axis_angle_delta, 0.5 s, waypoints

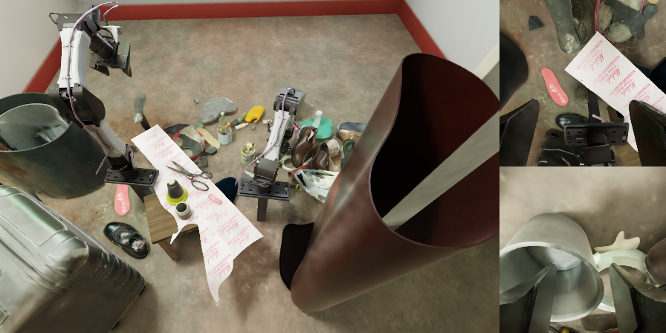R 367 -343 60, 24 21 -95, 56 -83 -4, 50. L 281 320 614, 47 -1 -88, -1 -100 1, 87. Camera -515 -279 1264, 54 6 -84, 11 -99 0

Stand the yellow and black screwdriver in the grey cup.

right position: -0.3 -0.2 2.0; rotation: 0.68 -0.66 -0.32 0.9; gripper: 5.0
left position: 0.0 0.0 0.0
